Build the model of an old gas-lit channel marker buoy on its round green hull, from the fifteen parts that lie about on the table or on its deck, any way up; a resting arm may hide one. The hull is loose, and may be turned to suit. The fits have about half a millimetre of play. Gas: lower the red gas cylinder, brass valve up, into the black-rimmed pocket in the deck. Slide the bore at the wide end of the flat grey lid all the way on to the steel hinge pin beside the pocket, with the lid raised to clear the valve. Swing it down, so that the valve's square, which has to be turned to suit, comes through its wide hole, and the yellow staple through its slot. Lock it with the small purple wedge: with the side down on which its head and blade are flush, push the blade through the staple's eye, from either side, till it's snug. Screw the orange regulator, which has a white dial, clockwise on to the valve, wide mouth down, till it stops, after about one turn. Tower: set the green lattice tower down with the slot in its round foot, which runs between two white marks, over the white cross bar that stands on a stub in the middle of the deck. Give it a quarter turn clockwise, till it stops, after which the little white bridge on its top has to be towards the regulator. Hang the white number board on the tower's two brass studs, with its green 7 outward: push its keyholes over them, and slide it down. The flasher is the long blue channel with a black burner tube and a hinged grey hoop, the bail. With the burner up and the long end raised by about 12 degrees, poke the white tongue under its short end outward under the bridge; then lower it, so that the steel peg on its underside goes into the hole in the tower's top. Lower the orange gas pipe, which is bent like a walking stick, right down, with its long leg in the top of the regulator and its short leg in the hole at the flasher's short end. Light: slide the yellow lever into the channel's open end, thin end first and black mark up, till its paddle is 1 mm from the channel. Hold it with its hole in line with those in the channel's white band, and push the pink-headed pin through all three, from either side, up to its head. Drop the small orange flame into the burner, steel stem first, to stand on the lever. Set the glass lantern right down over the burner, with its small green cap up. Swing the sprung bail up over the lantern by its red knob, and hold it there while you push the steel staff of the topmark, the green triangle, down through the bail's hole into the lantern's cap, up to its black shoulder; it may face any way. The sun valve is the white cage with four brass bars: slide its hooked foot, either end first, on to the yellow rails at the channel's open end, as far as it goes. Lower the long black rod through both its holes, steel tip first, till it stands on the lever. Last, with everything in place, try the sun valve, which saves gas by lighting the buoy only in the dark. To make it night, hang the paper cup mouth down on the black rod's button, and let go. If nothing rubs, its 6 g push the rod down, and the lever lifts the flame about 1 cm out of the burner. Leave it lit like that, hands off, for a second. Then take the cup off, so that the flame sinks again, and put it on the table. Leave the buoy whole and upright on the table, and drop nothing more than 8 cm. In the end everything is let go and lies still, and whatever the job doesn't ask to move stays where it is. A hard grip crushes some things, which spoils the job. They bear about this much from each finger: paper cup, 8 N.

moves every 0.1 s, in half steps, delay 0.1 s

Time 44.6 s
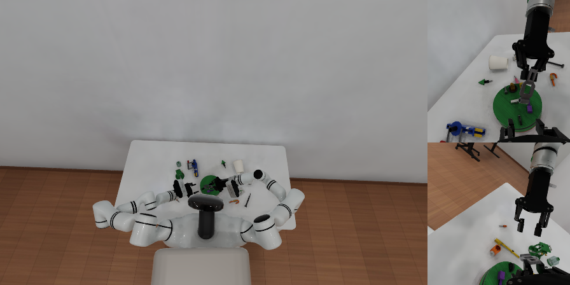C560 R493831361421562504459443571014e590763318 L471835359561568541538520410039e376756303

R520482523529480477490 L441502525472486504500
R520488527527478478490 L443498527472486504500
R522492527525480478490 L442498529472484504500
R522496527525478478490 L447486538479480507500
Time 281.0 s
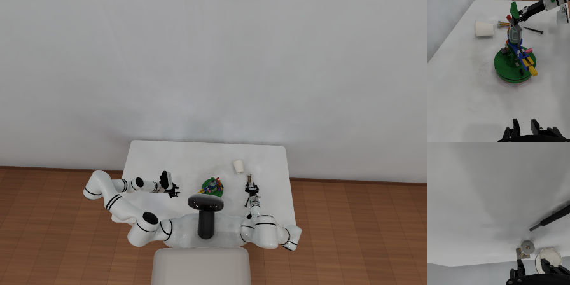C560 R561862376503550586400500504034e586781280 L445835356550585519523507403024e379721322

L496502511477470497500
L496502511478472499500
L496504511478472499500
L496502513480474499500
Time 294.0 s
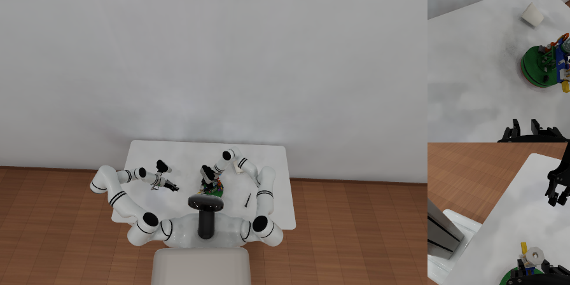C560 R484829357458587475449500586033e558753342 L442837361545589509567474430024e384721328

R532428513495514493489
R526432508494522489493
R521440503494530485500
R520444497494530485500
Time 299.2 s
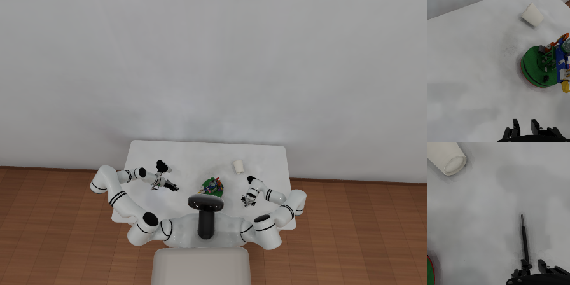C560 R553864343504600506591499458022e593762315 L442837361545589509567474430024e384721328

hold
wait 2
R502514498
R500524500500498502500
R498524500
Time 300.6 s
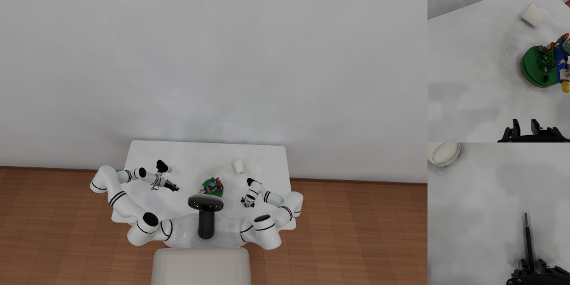C560 R553872343503600505591500458022e591766313 L442837361545589509567474430024e384721328

R500504500500500500492
R500504500500500500493
R496502503500500500490
R494502503500500502493
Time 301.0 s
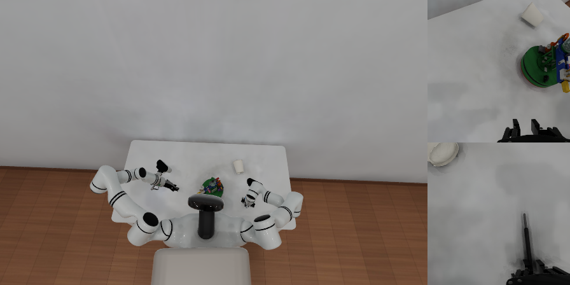C560 R554873343504600505591499458014e591766313 L442837361545589509567474430024e384721328

R494500503
hold
hold
hold
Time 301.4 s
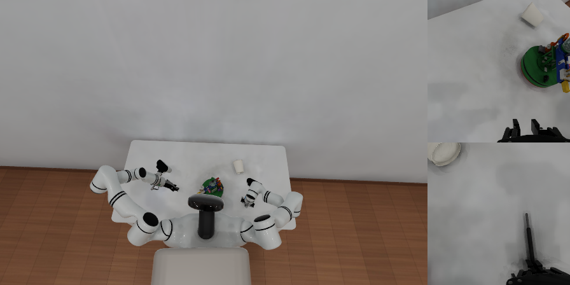C560 R553873343503600505591500458008e591766313 L442837361545589509567474430024e384721328

R500500500500500500492
R500500500500500500492
R500500500500500500494
R500500500500500500494
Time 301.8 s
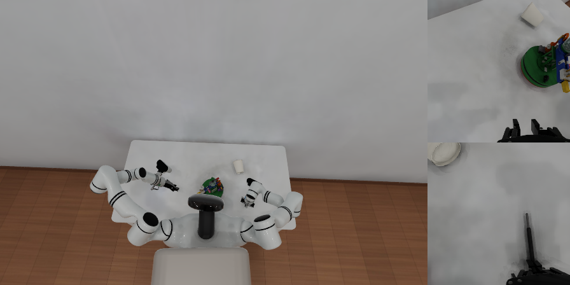C560 R553873343503600505591500458006e591766313 L442837361545589509567474430024e384721328

R500500500500500500494
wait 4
R496472501502504502494
R492442501503508504494
R480454503503516510494
R473476506506526515494
R466490503507530517494
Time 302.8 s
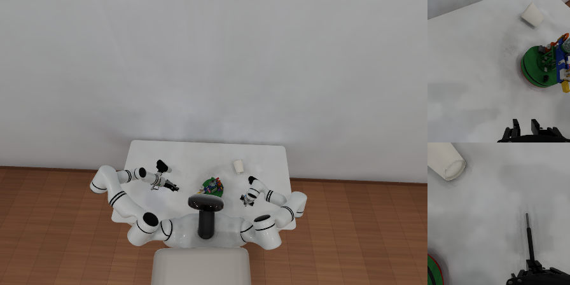C560 R549865344498600508586506449006e593764312 L442837361545589509567474430024e384721328

R464496503507532517494e502528457
R462496500507532517494e499532454
R462498492505532517494
R469498493503532518494
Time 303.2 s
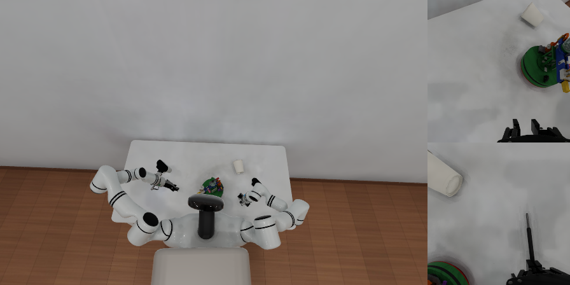C560 R543863346489598515569519430006e594768304 L442837361545589509567474430024e384721328

R471496492502532516494
R476496489500532514494
R478496487498532516494
R480496487498534516494e488526447
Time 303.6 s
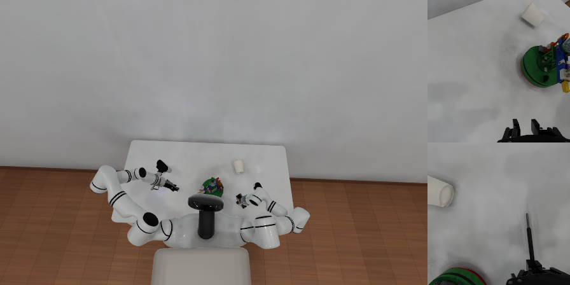C560 R538862345482596520548526416006e593773296 L442837361545589509567474430024e384721328

R478494485496534517494e484528446
R472490486495532519494
R468486491497530521494
R459478498500528524494
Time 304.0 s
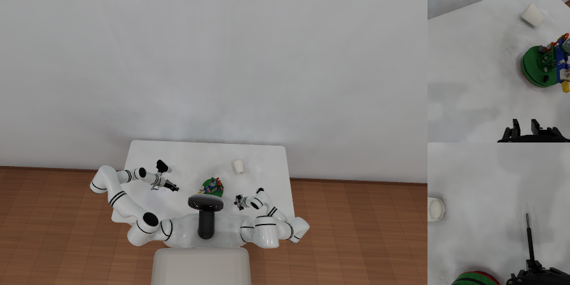C560 R534860343476594524522529407006e591777286 L442837361545589509567474430024e384721328

R454474503500526526494
R450472506500526528494
R450470506501526530494e474518451
R449464508501524530494e472516452
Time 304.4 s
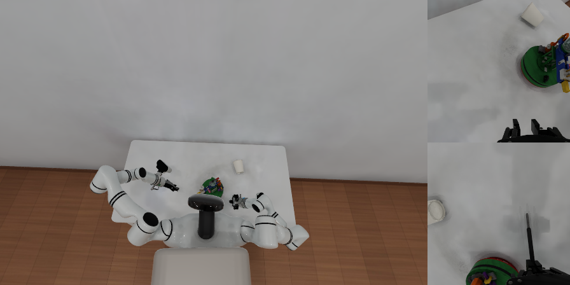C560 R525855344464588530498531405006e588779278 L442837361545589509567474430024e384721328

R446460506501522532494
R447450508503520534494
R453446509501518534494
R453434509501514536494
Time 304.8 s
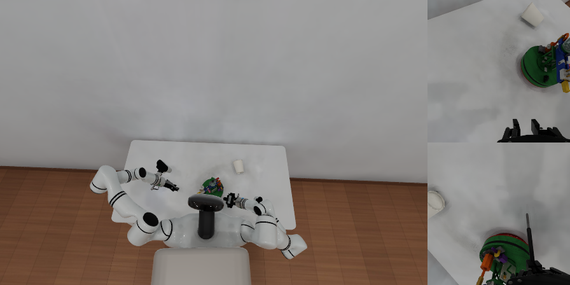C560 R515846346449577537476529407006e585780270 L442837361545589509567474430024e384721328

R457426509503510536494e489498469
R459422508503508536494e489498469
R455418507504508538494
R457416509503508536494
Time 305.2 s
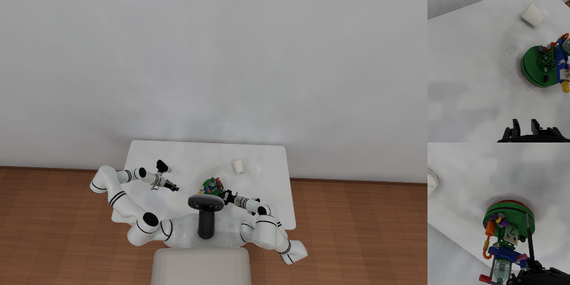C560 R505830348433561543462522410006e583780264 L442837361545589509567474430024e384721328

R463420508503508536494
R461418508506508538494
R461420508502508538494
R459420508501508536494
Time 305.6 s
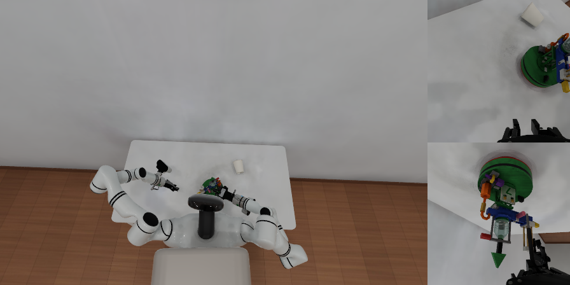C560 R497812350422539549453514413006e581779260 L442837361545589509567474430024e384721328

R459420508503508536494e452518479
R448422516503508536494e444528488
R439428523501506536494
R453466521501504520494
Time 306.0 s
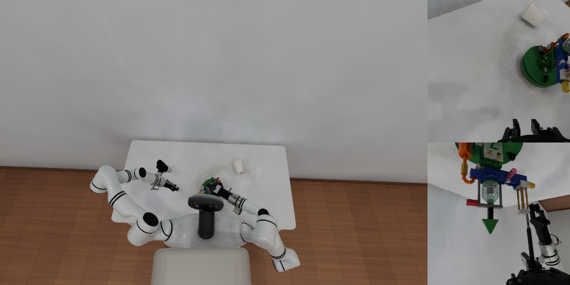C560 R487797352417518553446503416006e574783257 L442837361545589509567474430024e384721328

R474500516501502506494
R484512513
R485510508
R487508506e511502517
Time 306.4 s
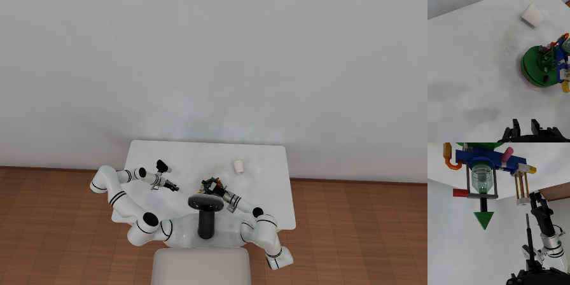C560 R482796355417513554445500416006e569786260 L442837361545589509567474430024e384721328

R489508506e515500516
R491510505
R491508505
R493504505
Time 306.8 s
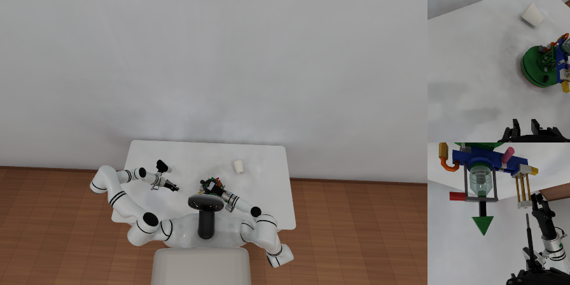C560 R480798356417513554445500416006e570786262 L442837361545589509567474430024e384721328

R494502503
Re509498507
Re511498506
hold
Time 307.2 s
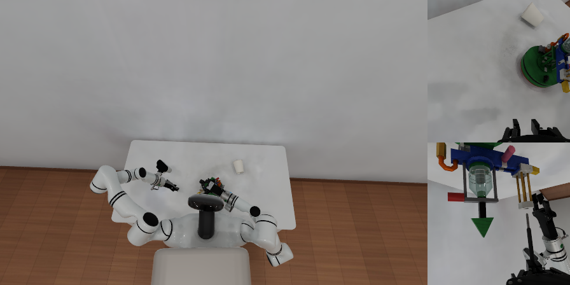C560 R479799357417513555445500416006e570787263 L442837361545589509567474430024e384721328

hold
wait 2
R498504498
R498510498
R500510500
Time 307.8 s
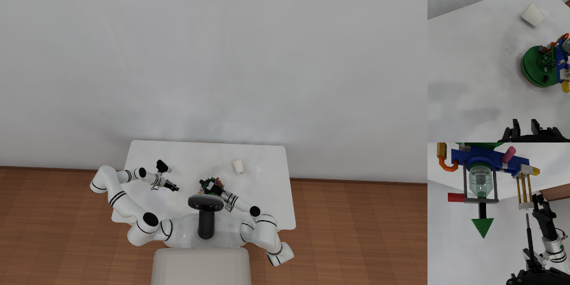C560 R479799357417513554445501416006e570787263 L442837361545589509567474430024e384721328

R500508500
R500506500
R500506500e513496506
R500510500e513498506
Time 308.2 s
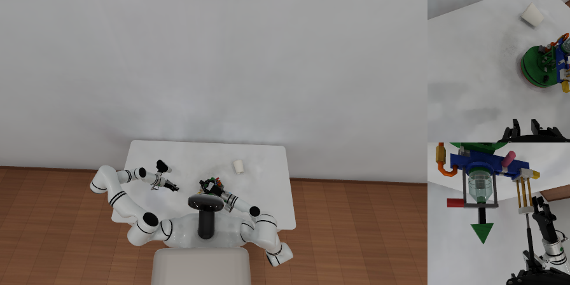C560 R479801357417513554445500416006e570787263 L442837361545589509567474430024e384721328

R502516502
R502512502
R500510500
R502512500
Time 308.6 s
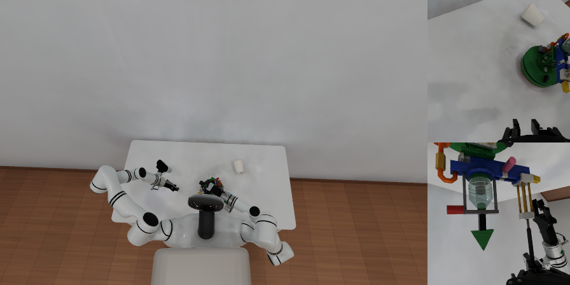C560 R479803357417513554445501416006e571787264 L442837361545589509567474430024e384721328

R502512500
R500512502e505500505
R500514502e507500507
R502514500
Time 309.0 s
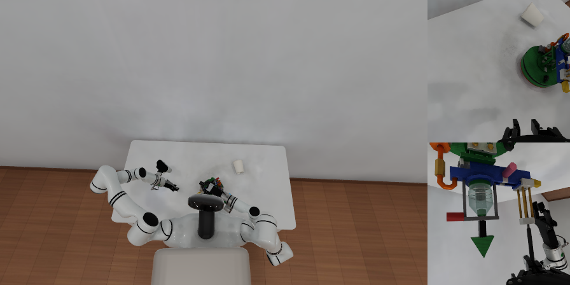C560 R479806357417513554445500416006e570787264 L442837361545589509567474430024e384721328

R502512500
R500512500
R500512500
R500512500
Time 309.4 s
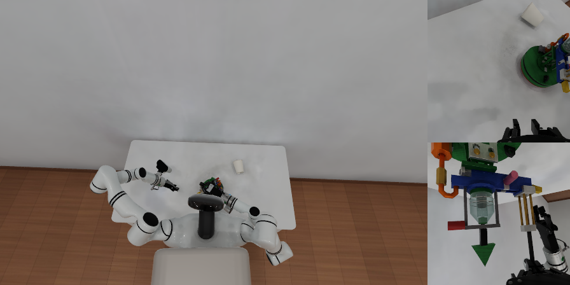C560 R479808357417513554445501416006e570787264 L442837361545589509567474430024e384721328

R500512500e505500505
R500510502e509500507
R502514502
R502514502
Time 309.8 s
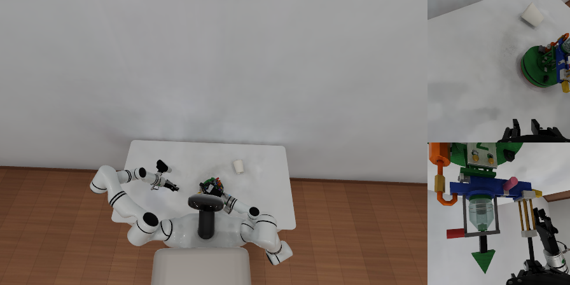C560 R479811357417513554445500416006e570787265 L442837361545589509567474430024e384721328

R500510500
R500510500
R500514500
R500512500e507500507
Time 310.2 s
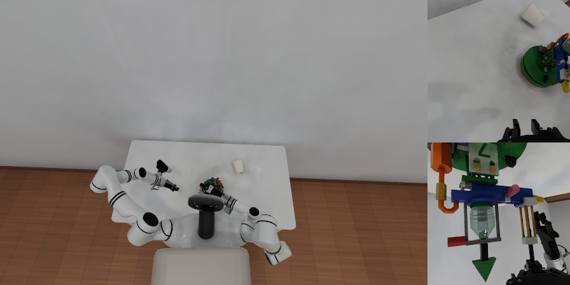C560 R479813357417513554445501416006e569788265 L442837361545589509567474430024e384721328

R500510500e509500509
R502516502
R502514502
R500510500
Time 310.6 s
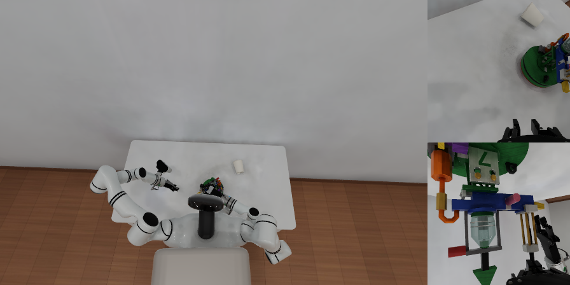C560 R479816357417513554445500416006e569788266 L442837361545589509567474430024e384721328

R500510500
R500510500
R500504500e507500507
Re509498507
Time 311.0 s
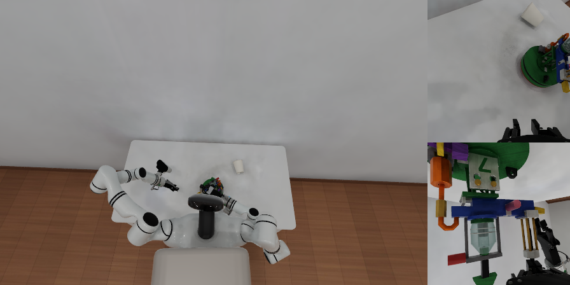C560 R479818357417513554445500416006e568789266 L442837361545589509567474430024e384721328

hold
hold
hold
R502502502500500502514
R502502502500500502513
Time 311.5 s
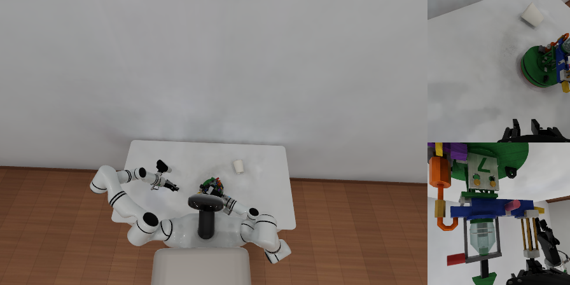C560 R479818357417513554445500416007e568788266 L442837361545589509567474430024e384721328

R498500500500500500510
R498498498
hold
hold
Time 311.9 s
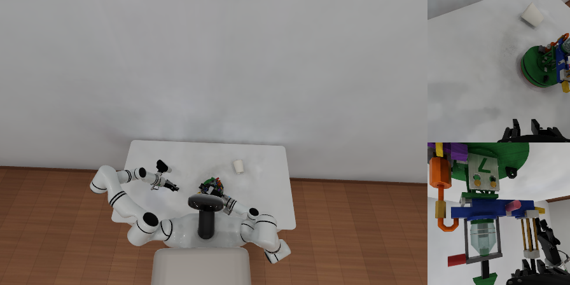C560 R479818357417512554445500416018e568788266 L442837361545589509567474430024e384721328

hold
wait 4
R526498488498500498500 L517494493504502512493
R555498475495498497500 L537490488508504525493
R546502481 L538486494511514521500
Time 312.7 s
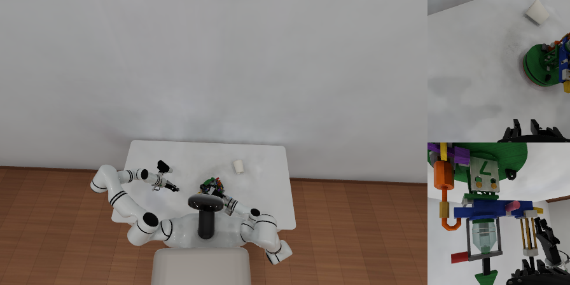C560 R482818355417513554445499416018e571787265 L443837359539591509570476433020e385720329

R545512493492498487500 L544484499513516520500e535490531
R559516499487496478500 L553484490512518523500
R561518505490494475500 L547488487509516521500
R559518503490492477500 L554486486511520508500e521524521
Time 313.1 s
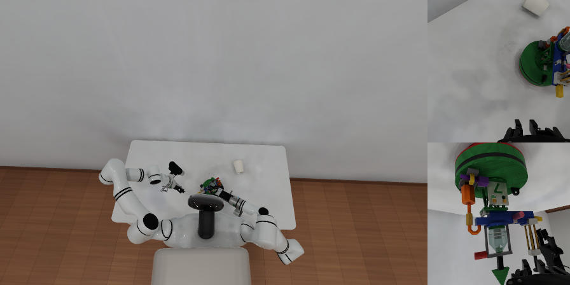C560 R493820354418525551446497416018e583780266 L451834358526596513569491428018e393718335

R563518503488492475500 L564484482514518500500e503542510
R559516505490494477500e573436552 L549492474510512498500
R559518505490492477500e565430557 L541492480511514492500
R568520506488492474500 L538490486514512484500
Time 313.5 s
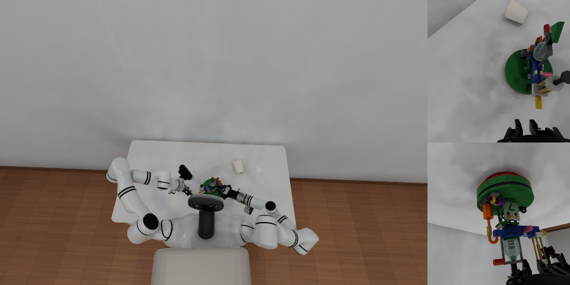C560 R505824355421542545449496414018e597769276 L463831355528594519560499420018e395724338

R562514509490494477500 L530494485510508484500e459558472
R562514507490494477500 L526498488509506482500e454568463
R565520504486494476500 L522504485511504482500
R562516509490492477500 L522500485510504484500
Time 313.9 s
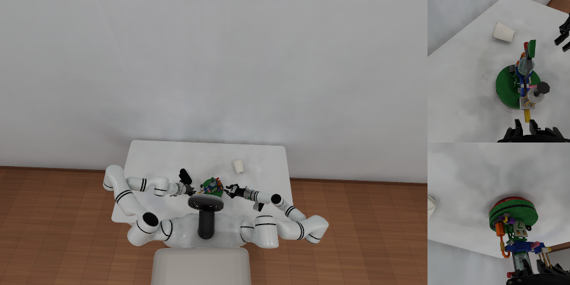C560 R518828355427558537452495413018e605756286 L470829354540588526555500416018e388733333

R562516509488492477500 L523514490506504487500
R568518506486494476500 L520532497506502489500
R560514509490494477500 L516534496505502491500e491560469
R560516509488494477500 L513532494
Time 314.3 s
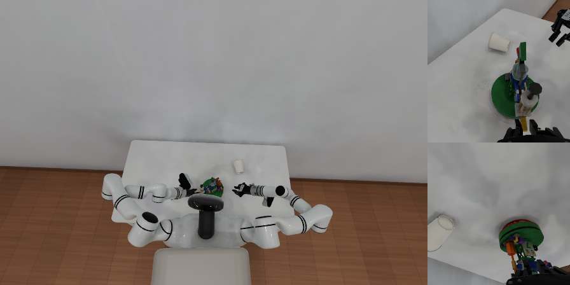C560 R531832356436572528454494411018e608745294 L474833353548582530552501415018e384744327

R562516507487494478500 L510530500
R558512511489494479500 L508528501
R533506507494496489500 L506516499
R525506506497498490500 L504504497
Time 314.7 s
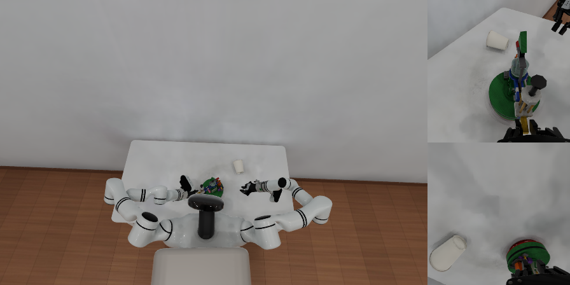C560 R542835357446582519456492410018e608739301 L475838353549581531552500415018e385750325

R527508502495498491500 Le498512490
R529506506495496491500 Le496514488
R523506505495498493500 L499504496
R517504504497498492500
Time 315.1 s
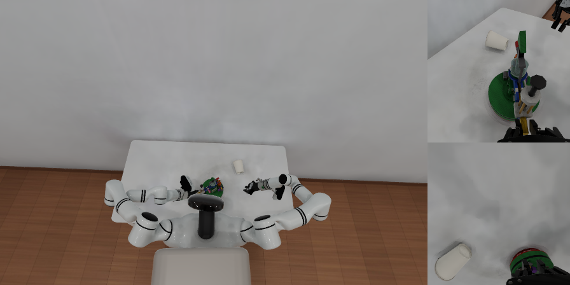C560 R547836358451586515457491410018e607738304 L476839353550581530552500415018e384752323

R514504502497498494500
R514502502497498494500
R514504502497500494500
R514504502497498494500
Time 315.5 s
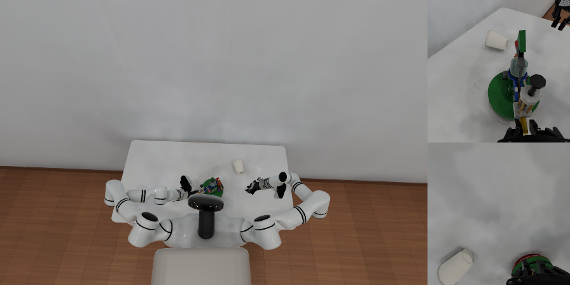C560 R550837358454588512458490410018e606737306 L476839353550581530552500415018e384752323

R512502502
R504500501
hold
hold
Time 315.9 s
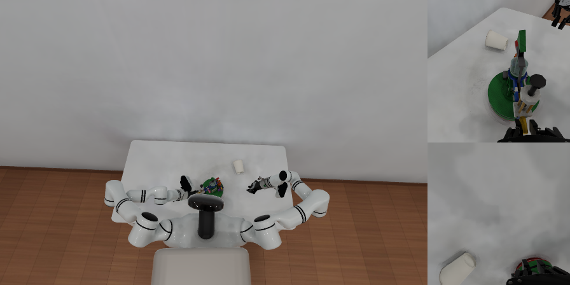C560 R552838358456589511458490410018e606736307 L476839353550581530552500415018e385752323

hold
L502500502
L505500503
L505500503
L505500503498500502500
L505500505
L507498505
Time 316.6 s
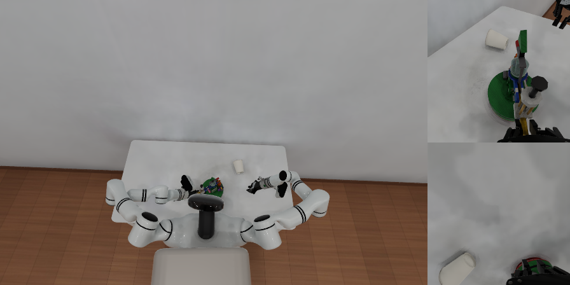C560 R552838358456589511458490410018e606736307 L477839353549582530552500415018e386752324

L505500503e501508496
Le499508494
hold
hold
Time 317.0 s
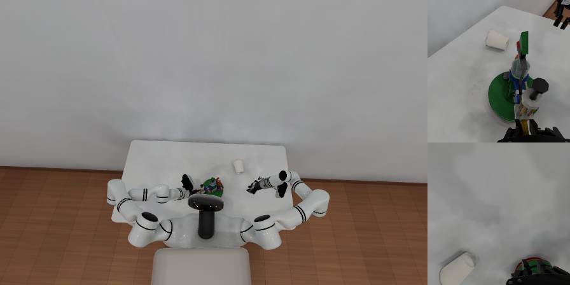C560 R552838358456589511458490410018e606736307 L477839354549582530552500415018e386753325

hold
hold
R497514519508516501540 L486482490
R493526535514530502540 L471464480
R492526529514528502530 L443474495492496501500
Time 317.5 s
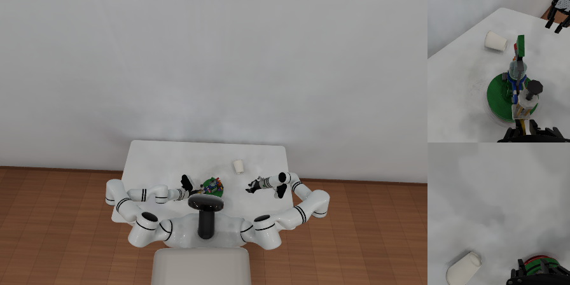C560 R552839361457588518450493413041e606737306 L476836352550582529552499414018e384750324

R492522528514524502511 L425490511484490500500
R492518526512520502500 L425494524486488502500
R492516526513520504500 L431498527486490502500
R492516528515520504500 L432504529482490503500
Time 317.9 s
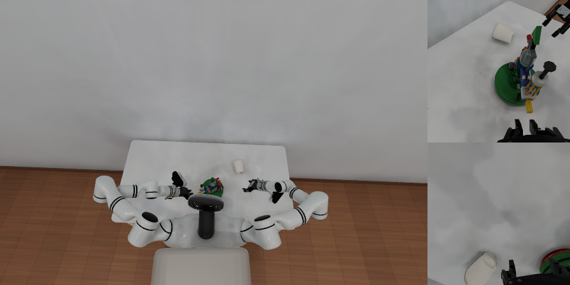C560 R551844367461586534435500424061e606739305 L464835352548585522556490418018e380735323

R490516528515518504500 L430500543482486503500
R489506520510506502500 L464488542494490499500e502472498
R491514509507510503500 L458494533486484498500e475516471
R497520519509520505500 L430512517476482502500
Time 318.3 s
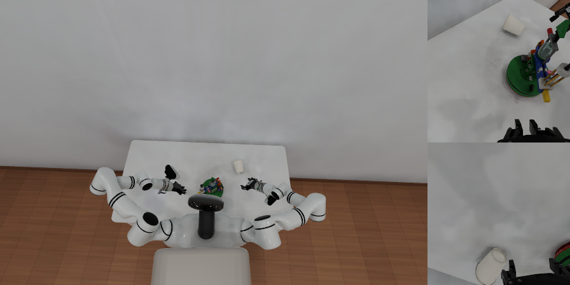C560 R550846373463581546426504433061e606745303 L453834359547587517559484421018e382724326

R494528513511520504500 L423518512472480502500
R495528497503514504500 L454514503482488501500
R493528507507518507500 L487506496492496499500
R497528531518528509500 L501502494
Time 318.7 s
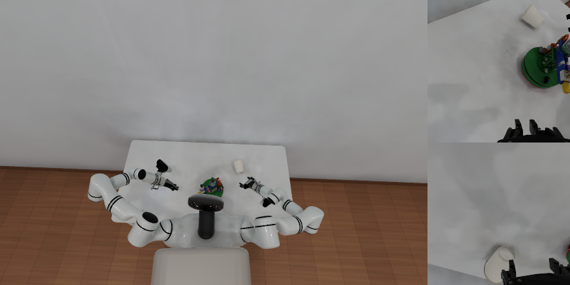C560 R549849377467576556418507443061e602760292 L442836362544589510566475430018e378728322

R488542526516532514500
R484544525517532516500
R486526514510520511500
R487524508508518511500
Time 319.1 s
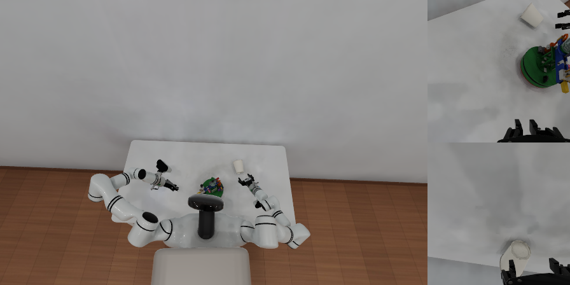C560 R548855384475565571408508461061e589779280 L442837361545589509566474430018e378729322

R497520523514520510500
R490526516510518511500 Le495508493
R493516507505510507500 Le495508493
R495512509505508505500 L497504494
